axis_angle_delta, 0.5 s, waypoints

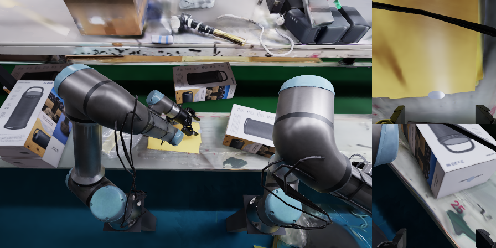R 136 -573 150, 46 34 -82, 74 -66 15, 88. L 421 -24 36, -9 -71 -70, 99 -13 0, 87. Camera -113 29 953, 52 1 -86, 2 -100 0

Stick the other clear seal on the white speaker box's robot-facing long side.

right position: 0.0 0.0 0.0
left position: -0.5 -0.9 -1.1; rotation: 0.66 -0.11 0.74 0.3; gripper: 3.3
